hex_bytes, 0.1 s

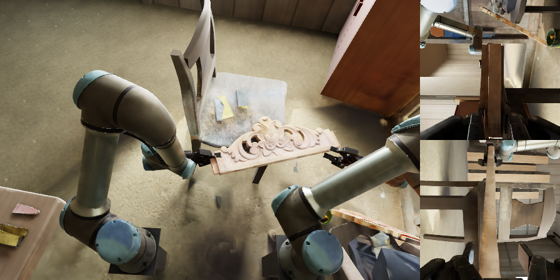R 554 977 523, -90 0 43, 0 -100 0, 62. L 49 976 494, 100 0 9, 0 100 0, 23. Camera 994, 1 86 51, 100 -2 0

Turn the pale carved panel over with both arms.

7988007DF8059137FE4A5800800800800800800FF8
